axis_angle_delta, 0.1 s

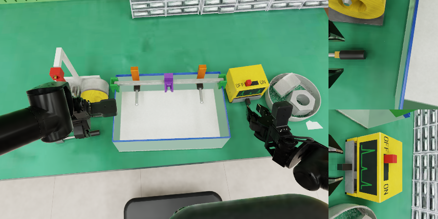R 488 -314 52, 87 6 -49, 7 -100 -1, 35. L 465 304 68, 6 2 -100, -99 -9 -6, 42. Camera 151 58 862, 41 -4 -91, -10 -99 0

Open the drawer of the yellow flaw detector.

right position: 0.1 -0.4 -0.6; rotation: -0.46 0.61 -0.65 0.7; gripper: 3.4
left position: 0.0 0.0 0.0; rotation: -0.04 -0.67 0.75 0.1; gripper: 4.4
